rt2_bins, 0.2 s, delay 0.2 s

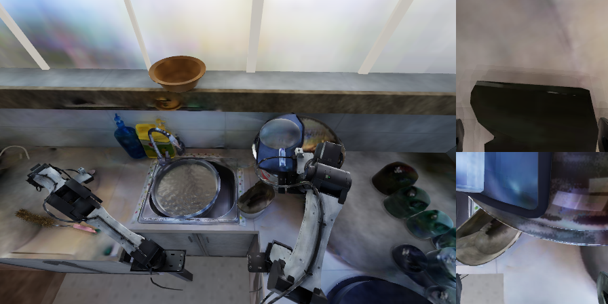R 196 -273 314, 47 2 -88, 0 -100 -2, 98. L 270 676 24, 12 5 -99, -44 -89 -10, 97. Camera -122 -49 887, 62 1 -79, 2 -100 0

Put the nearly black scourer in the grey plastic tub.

0 128 128 128 128 128 128 0 128 129 128 129 127 129 48
